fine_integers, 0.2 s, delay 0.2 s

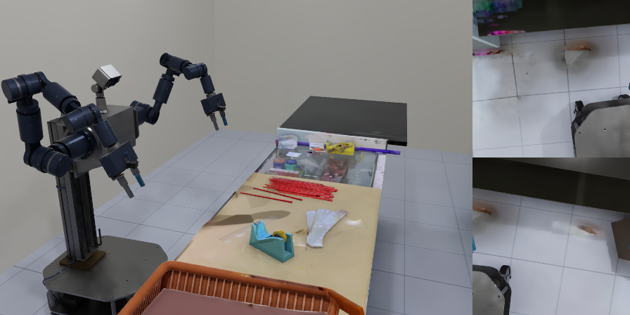R 502 -466 162, 44 4 -90, 11 -99 1, 92. L 545 348 179, 34 -5 -94, -14 -99 0, 92. Base. Head -1 43. Camera 1262 -1722 799, -28 90 -34, 96 29 0
50204,-46638,16153,-30395,-1632,-7034,9172,54484,34766,17859,30583,-2183,5443,9157,0,0,0,-187,7478

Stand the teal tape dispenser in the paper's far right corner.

50219,-46654,16141,-30397,-1647,-7041,9164,54489,34778,17863,30577,-2176,5455,9164,1967,-407,52,-187,7463
